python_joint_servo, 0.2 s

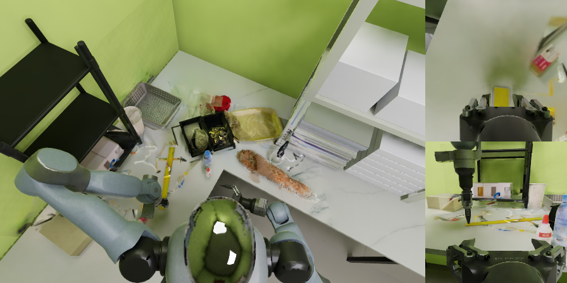R joints -89 59 23 113 13 7 -53, 266 -13 70, 29 93 -20, 95 -30 0, 103. L joints 111 43 -36 -135 33 -7 35, 222 257 25, 0 0 -100, 8 100 0, 43. Camera -4 18 1211, 44 -1 -90, 1 -100 1
right.servo_j([-1.556, 1.037, 0.404, 1.969, 0.234, 0.123, -0.930])
right.gripper.move(0.103)
left.servo_j([1.933, 0.758, -0.635, -2.362, 0.580, -0.124, 0.612])
left.gripper.move(0.043)

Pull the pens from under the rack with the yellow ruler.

left.servo_j([1.970, 0.762, -0.645, -2.344, 0.593, -0.110, 0.607])
